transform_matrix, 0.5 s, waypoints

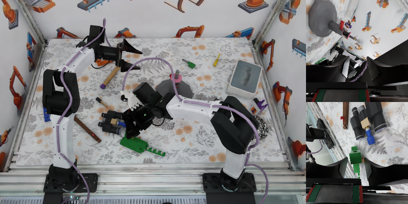R 189 72 72, -5 67 -74, 72 -49 -49, 58. L 444 51 212, 1 -98 -20, 52 -16 84, 59. Camera -177 -3 948, 50 -1 -87, 0 -100 1
right matrix: 0.691 0.721 -0.052 0.189 0.561 -0.491 0.667 0.072 0.455 -0.490 -0.744 0.072; gripper: 0.058
left matrix: 0.856 0.517 0.008 0.444 0.108 -0.164 -0.981 0.051 -0.506 0.840 -0.196 0.212; gripper: 0.059

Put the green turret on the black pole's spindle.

right matrix: 0.705 0.707 -0.059 0.189 0.565 -0.508 0.650 0.074 0.430 -0.491 -0.757 0.054; gripper: 0.059
left gripper: 0.060
